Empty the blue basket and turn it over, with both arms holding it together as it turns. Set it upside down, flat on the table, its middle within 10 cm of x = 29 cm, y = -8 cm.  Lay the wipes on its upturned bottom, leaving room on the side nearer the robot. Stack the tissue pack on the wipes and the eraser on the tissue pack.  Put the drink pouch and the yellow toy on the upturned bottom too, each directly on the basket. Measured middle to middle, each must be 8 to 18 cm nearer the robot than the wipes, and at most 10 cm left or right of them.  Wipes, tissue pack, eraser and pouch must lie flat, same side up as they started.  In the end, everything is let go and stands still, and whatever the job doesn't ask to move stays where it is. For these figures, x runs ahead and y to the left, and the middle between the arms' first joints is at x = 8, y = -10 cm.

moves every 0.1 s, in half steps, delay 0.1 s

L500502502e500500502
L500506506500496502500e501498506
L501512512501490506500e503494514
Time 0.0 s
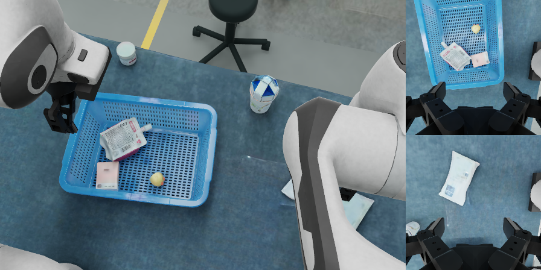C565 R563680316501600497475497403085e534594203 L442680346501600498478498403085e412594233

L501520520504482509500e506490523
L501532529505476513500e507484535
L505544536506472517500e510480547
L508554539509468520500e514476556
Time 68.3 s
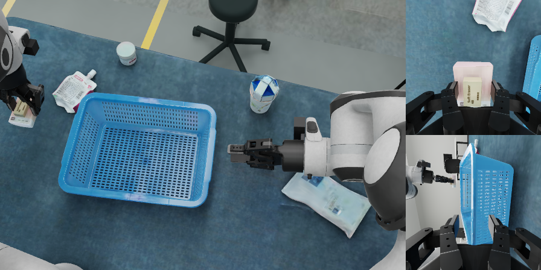C565 R518729344403519511519598498044e573609284 L392724371496598483598501482045e417589288

L486548526501508498490
L495546522503508497490
L497542519503508497490
L499534519505506497490
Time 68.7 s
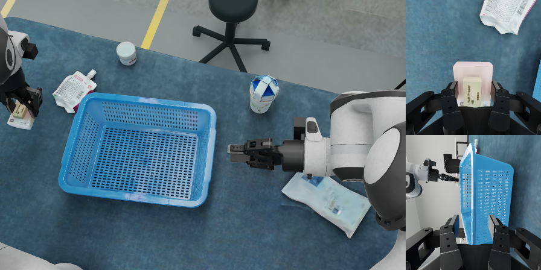C565 R518729344403519511519598498044e573609284 L390731372496598482598501481045e420592296

L501526520505506497490
L503520520505506497490
L503518520505506497490
L502518518505506497490
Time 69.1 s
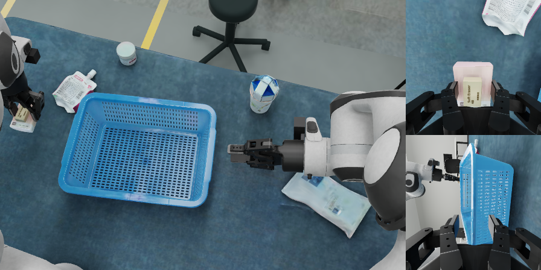C565 R518729344403519511519598498044e573609284 L390735372496598482598501481045e421594301

L502518518505506497490
L502512518505506497490
L502506518505506497490
L504502517507506496490
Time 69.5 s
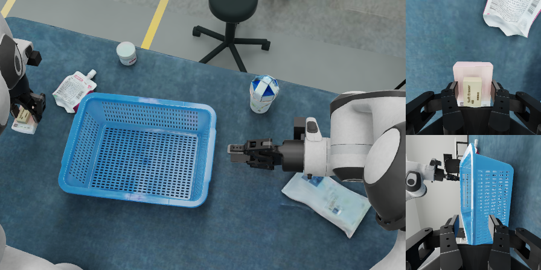C565 R518729344403519511519598498044e573609284 L389737372496598481598501481045e421595303

L504498517507506496490
L504498516507506496490
L506498515505506497490
L506498515505506497490
L506498515505506497490
L506498515505506497490
L506498515505506497490
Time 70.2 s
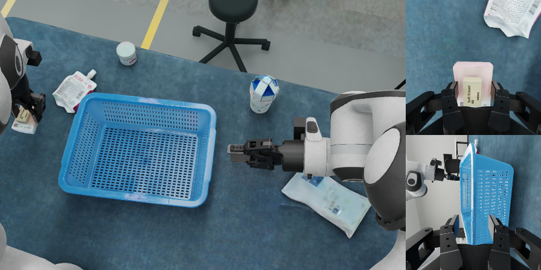C565 R518729344403519511519598498044e573609284 L389737373496598482598501480045e422595303

L505498513505506497490
L502498510
L501500504
hold
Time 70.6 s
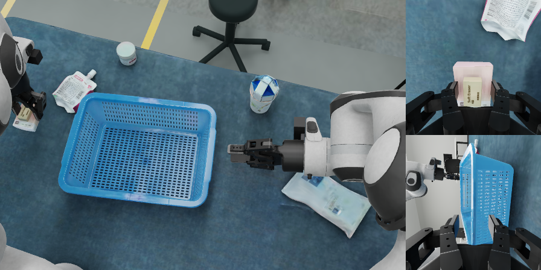C565 R518729344403519511519598498044e573609284 L390737374497599484598500478045e422595303

hold
hold
L501526506
L502552510
L501574504
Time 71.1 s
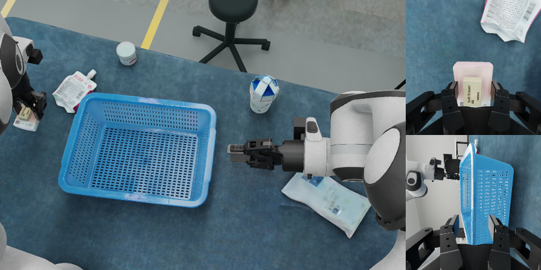C565 R518729344403519511519598498044e573609284 L390739375498599485598499478045e422596305

L498588499
L495578497
L493560498
L494536501
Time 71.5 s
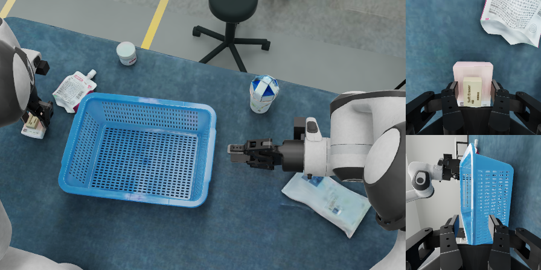C565 R518729344403519511519598498044e573609284 L390751374497599484598499478045e424600313

L495520505
L498506507502500501519
L500500506502500500519
L501498504500500500523
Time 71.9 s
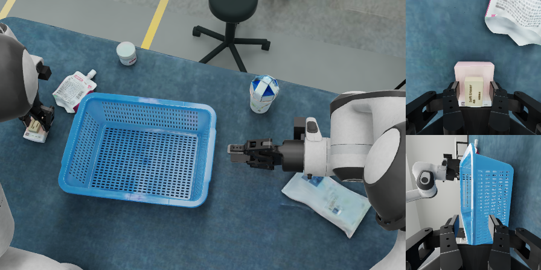C565 R518729344403519511519598498044e573609284 L390753374496599484598500478048e424603316

L501500504500500500516
L501498504500500500508
hold
hold
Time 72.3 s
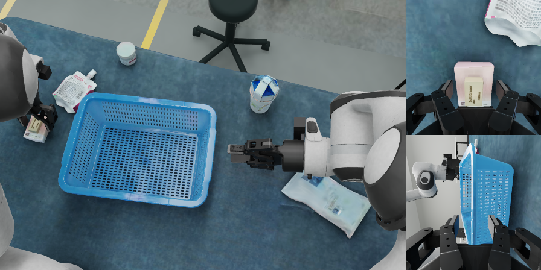C565 R518729344403519511519598498044e573609284 L390753375496599484598500478064e424603316

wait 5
L501478498499498490500
L503458497499496480500
L512432489497494464500
L520408481496494453500
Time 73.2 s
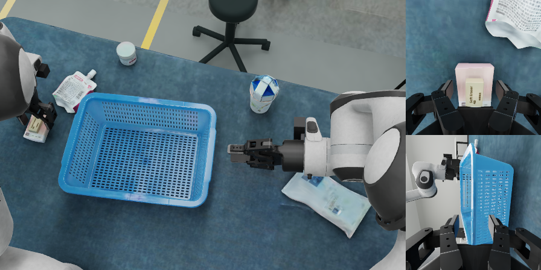C565 R518729344403519511519598498044e573609284 L390751375503599484598494480064e421602314

L527408475497494447500
L532418471498494445500
L534438471498494443495
L534454473496494445495
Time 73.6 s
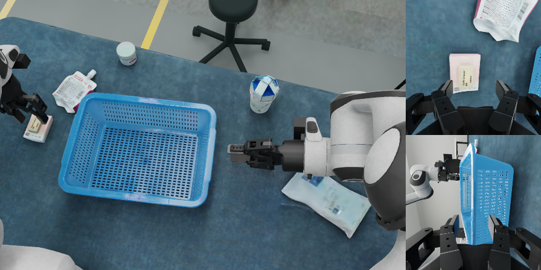C565 R518729344403519511519598498044e573609284 L392741372529594483594468484062e415598309

L535466475496496445494
L533470477496496445500
L533476477496496445495
L531480476495496446500
